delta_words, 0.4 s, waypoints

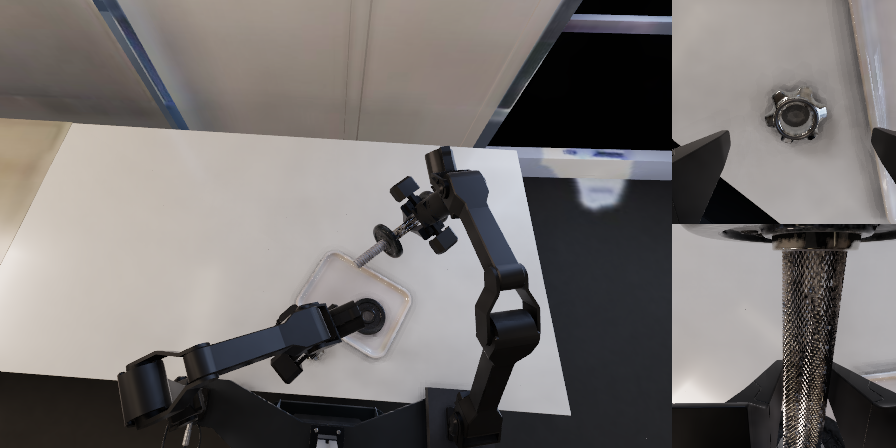R 193 764 363, -24 96 15, 59 26 -76, 20. L -42 852 83, -2 100 -2, 74 3 68, 86. Camera 914, 1 90 43, 100 -1 0

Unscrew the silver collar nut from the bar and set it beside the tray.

R right 0 close 20 L left 22 up 37 away 136 tipaway 4 cw 17 tipright 2 close 1
